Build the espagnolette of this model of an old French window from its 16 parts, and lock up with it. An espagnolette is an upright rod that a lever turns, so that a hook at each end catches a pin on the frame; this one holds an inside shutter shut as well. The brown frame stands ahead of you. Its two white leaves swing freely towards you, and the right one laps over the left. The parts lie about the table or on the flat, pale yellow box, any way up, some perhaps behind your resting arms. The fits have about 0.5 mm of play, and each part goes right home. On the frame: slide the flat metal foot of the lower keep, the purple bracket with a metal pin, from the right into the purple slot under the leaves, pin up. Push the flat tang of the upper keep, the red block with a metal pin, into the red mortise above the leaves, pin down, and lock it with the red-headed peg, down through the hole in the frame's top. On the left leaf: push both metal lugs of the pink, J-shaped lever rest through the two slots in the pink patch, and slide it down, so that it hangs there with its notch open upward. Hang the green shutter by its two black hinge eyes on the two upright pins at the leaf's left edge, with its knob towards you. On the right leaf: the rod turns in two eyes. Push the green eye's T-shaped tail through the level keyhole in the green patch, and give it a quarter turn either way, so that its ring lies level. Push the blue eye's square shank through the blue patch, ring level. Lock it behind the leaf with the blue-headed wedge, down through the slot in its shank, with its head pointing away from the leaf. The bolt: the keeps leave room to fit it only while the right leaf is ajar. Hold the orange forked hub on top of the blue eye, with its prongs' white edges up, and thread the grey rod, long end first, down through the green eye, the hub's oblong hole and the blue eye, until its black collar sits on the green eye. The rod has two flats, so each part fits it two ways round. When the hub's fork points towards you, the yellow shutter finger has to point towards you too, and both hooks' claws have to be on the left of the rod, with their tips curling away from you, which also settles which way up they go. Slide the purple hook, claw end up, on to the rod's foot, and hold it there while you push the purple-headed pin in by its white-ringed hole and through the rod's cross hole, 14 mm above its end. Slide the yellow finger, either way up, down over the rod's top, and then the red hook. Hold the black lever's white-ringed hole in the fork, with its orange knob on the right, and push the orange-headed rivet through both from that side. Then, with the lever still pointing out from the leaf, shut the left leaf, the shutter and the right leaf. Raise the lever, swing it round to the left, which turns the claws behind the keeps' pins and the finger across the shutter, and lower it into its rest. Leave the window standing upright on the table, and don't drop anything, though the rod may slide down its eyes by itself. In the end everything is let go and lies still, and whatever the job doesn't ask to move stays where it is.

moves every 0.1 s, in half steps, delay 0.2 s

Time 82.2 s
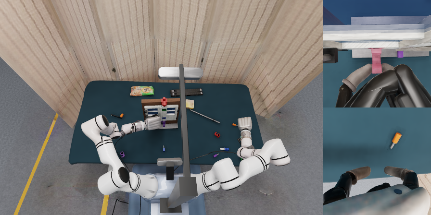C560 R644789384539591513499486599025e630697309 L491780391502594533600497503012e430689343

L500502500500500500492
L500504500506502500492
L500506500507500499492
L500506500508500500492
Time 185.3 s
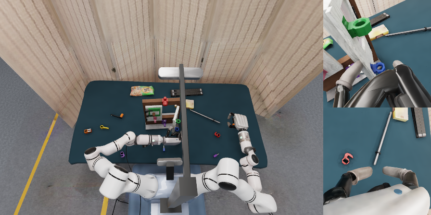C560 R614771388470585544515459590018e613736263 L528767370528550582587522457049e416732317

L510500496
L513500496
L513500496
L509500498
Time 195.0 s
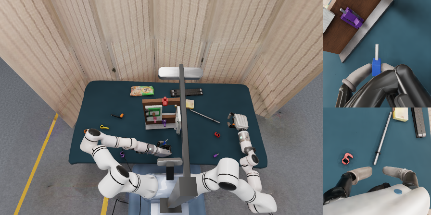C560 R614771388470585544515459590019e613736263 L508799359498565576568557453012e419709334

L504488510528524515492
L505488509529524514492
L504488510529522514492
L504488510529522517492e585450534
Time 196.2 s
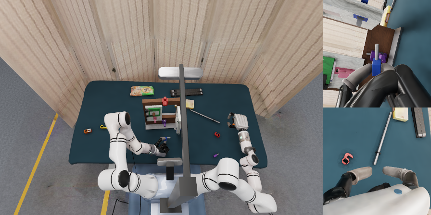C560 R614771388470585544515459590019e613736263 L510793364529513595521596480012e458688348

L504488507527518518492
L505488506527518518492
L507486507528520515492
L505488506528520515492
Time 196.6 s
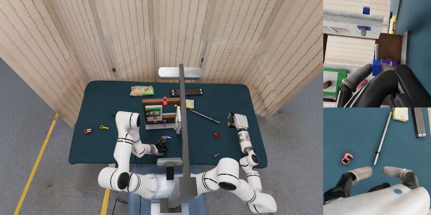C560 R614771388470585544515459590019e613736263 L510791366539501592508600496012e469688347

L505486506529518517492
L507486505529518517492
L505486506529518517492
L505486506529518517492
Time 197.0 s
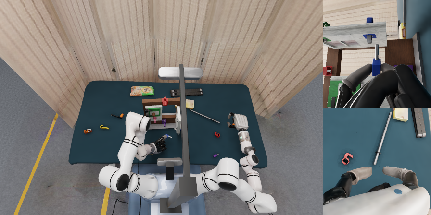C560 R614771388470585544515459590019e613736263 L512788367554487583496598519012e481690344

L505486506529518517492e555518471
L507484505529518517492e552518471
L508484503530520518492
L508484506529518517492
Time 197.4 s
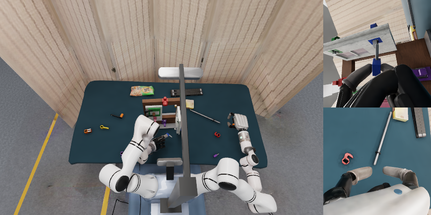C560 R614771388470585544515459590019e613736263 L512785368565479573488592537012e489693340

L508484506529518517492
L508482506529518517492
L504480513529510514492e325522575
L499478520528504510492e370530545
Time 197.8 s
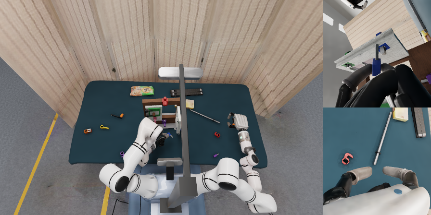C560 R614771388470585544515459590019e613736263 L515783368580476555484580558012e490696339

L498476521528504510492
L505480512529512514492
L508482506528514515492
L511482506530516518492e494516500
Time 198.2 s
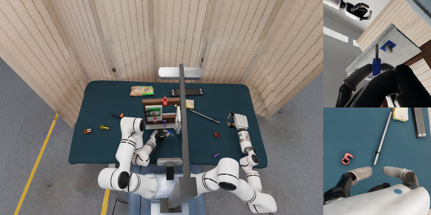C560 R614771388470585544515459590019e613736263 L516779370587475543482564575012e470701347

L512482508532516517492e489518499
L512482510529512514492
L512484510529512517492
L514484509529514517492e492512500
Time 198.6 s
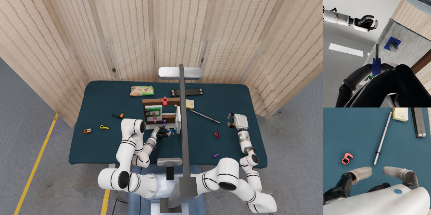C560 R614771388470585544515459590019e613736263 L518776372595480526484541590012e470704347

L514486509528514515492e480514502
L505488509513504505492
L503494503
hold
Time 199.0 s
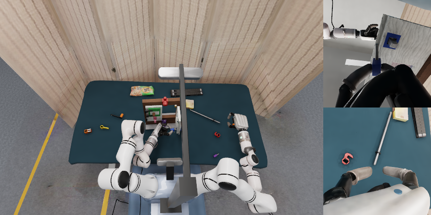C560 R614771388470585544515459590019e613736263 L520773373598487515488524596012e470706347

hold
hold
Le471508504
Le443516506
L497498503e430522504
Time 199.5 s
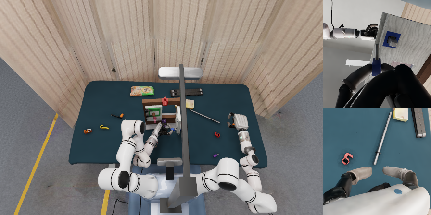C560 R614771388470585544515459590019e613736263 L521773373598487515488524596012e469707347

L497498503e429524499
L497498503e430528494
L497498503e430530488
L497498503e434532484
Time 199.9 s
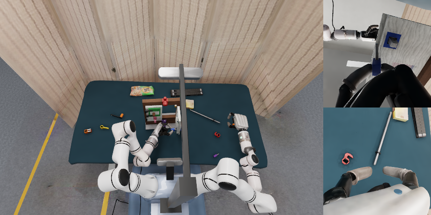C560 R614771388470585544515459590019e613736263 L521773373598488514489524596012e456711347

L497498503e437534479
L497498503e439536474
L497498503e442538469
L497498503e446538465
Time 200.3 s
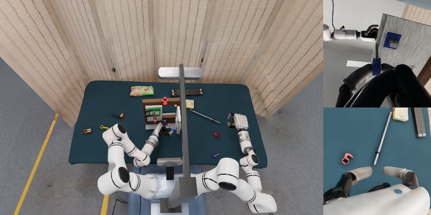C560 R614771388470585544515459590019e613736263 L521773373598488515489524596012e443717343

Le451540461
Le455542457
Le460542453
hold
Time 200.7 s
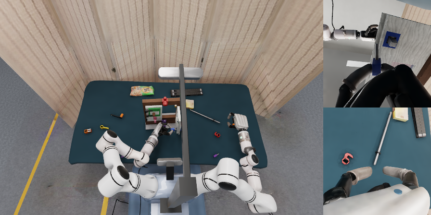C560 R614771388470585544515459590019e613736263 L521773373598488515488524596012e433724337

hold
hold
hold
hold
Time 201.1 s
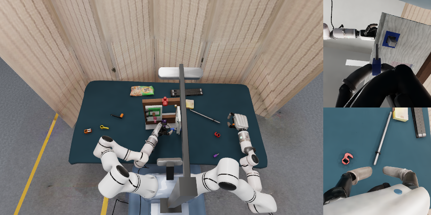C560 R614771388470585544515459590019e613736263 L520773373598487516488524596012e429729332

hold
L504496507512504508492
L506490516523508517492
L509488516526508520492
L509490513522506518492
L509494510516504512492
L510496508512504510492
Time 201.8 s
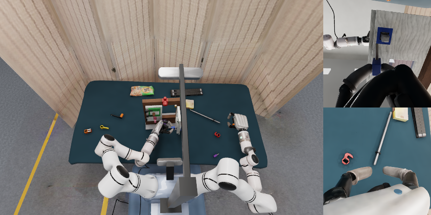C560 R614771388470585544515459590019e613736263 L522771376600497509491507599012e431728334

L511498506511504509492
L511498506510504508492
L511500506510504508492
L508498503507502505492
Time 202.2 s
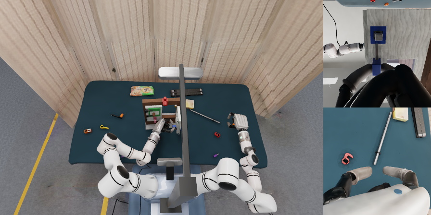C560 R614771388470585544515459590019e613736263 L524771378600502507493500600012e434727335

hold
hold
hold
hold
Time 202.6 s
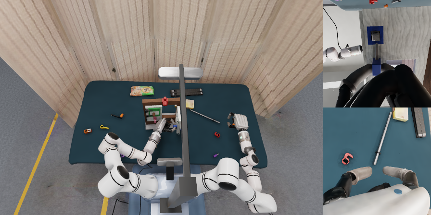C560 R614771388470585544515459590019e613736263 L525771378600505506494496600012e435727336

L500504500500504500492
L501506501503506500492
L500508503
L500506500
L500506497
L500506497
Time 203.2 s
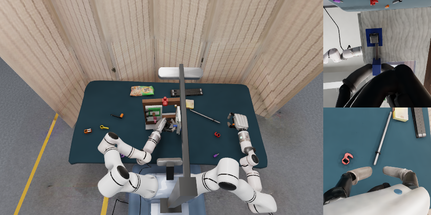C560 R614771388470585544515459590019e613736263 L525772379600505503497494600012e435727336

L499506499
L500504500
L500506500
L500506500
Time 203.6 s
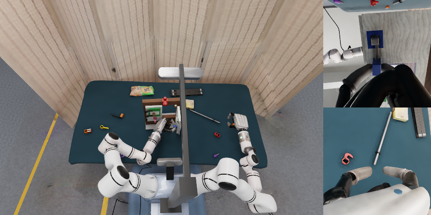C560 R614771388470585544515459590019e613736263 L525772379600505503497494600012e435728336

L499508499
L499512499
L499516499
L497520497
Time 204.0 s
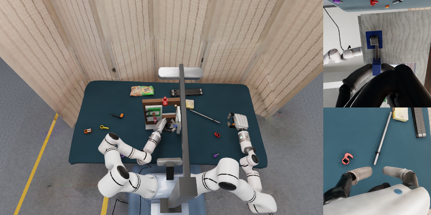C560 R614771388470585544515459590019e613736263 L525772379600504503497494600012e435728336

L500500500500500500492
L500500500
hold
hold
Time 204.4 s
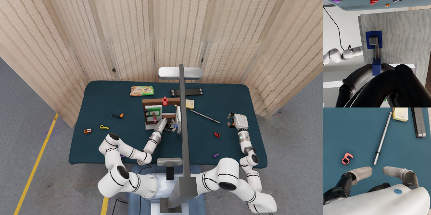C560 R614771388470585544515459590019e613736263 L526772379600503503497493600012e436729335

hold
L499500499497496500492
L499498499496494501492
L500498497496496501492
L500498497
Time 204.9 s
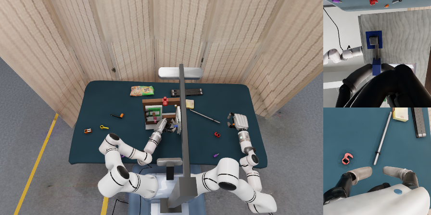C560 R614771388470585544515459590019e613736263 L526772379600504505496494600012e436729335

hold
L500500500
hold
L500502500
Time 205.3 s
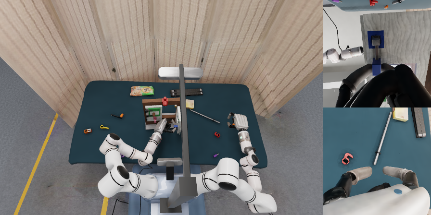C560 R614771388470585544515459590019e613736263 L526772378600504506495495600012e436729335

L500504500
hold
L500504500
L499504501
L497506500
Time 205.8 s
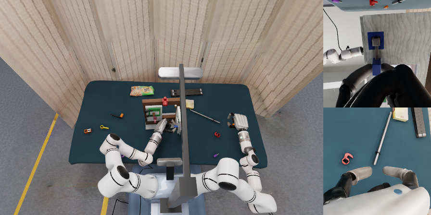C560 R614771388470585544515459590019e613736263 L526773378600504506495495600012e437729335

L497506500
L497508500
L499510501
L499510501
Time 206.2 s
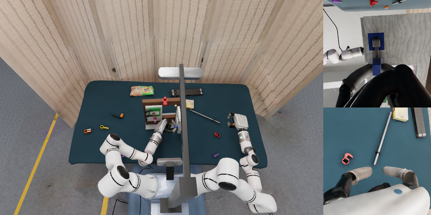C560 R614771388470585544515459590019e613736263 L526774378600504505495495600012e437730335

L499508501
L499508501
L499510501
L499510501
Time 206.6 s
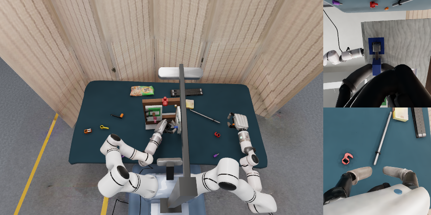C560 R614771388470585544515459590019e613736263 L526775378600504505495495600012e437731335

L499510501
L499510501
L499508501
L499506501
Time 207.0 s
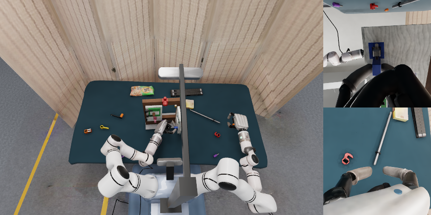C560 R614771388470585544515459590019e613736263 L526777378600504505495495600012e438731334

L499506501
L497506500
L497508500
L497508500
